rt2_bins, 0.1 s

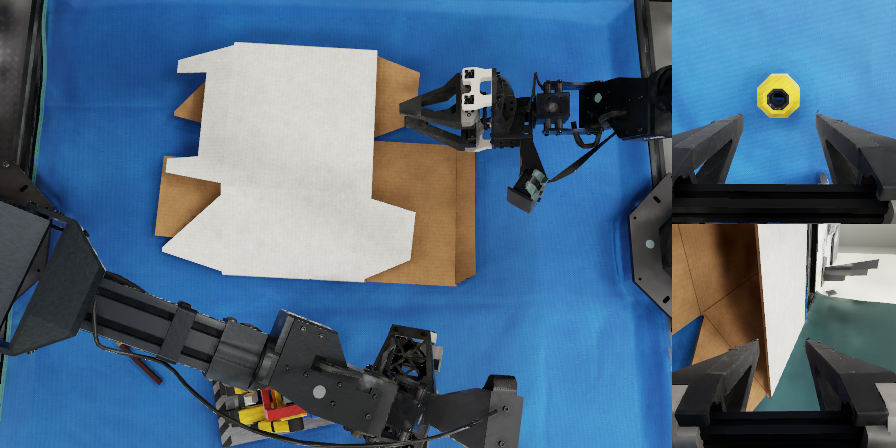R 154 -85 100, 4 96 -28, 2 28 96, 34. L -183 -85 74, -5 -33 -94, -98 17 -1, 53. Camera -129 24 789, 20 -2 -98, 1 -100 2

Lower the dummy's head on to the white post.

0 128 128 128 128 128 128 126 128 128 126 128 128 128 50
